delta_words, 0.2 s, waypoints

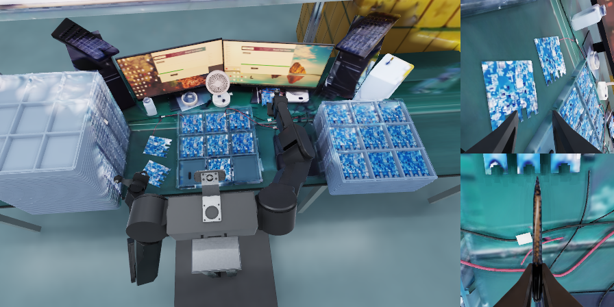R 237 1173 840, 1 97 24, 100 -1 -3, 9. L -423 1128 462, -7 61 79, 40 -71 58, 35. Camera 1250, -1 89 46, 100 1 0

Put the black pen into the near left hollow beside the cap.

R left 2 up 12 near 22 ccw 1 close 7 L right 0 close 1
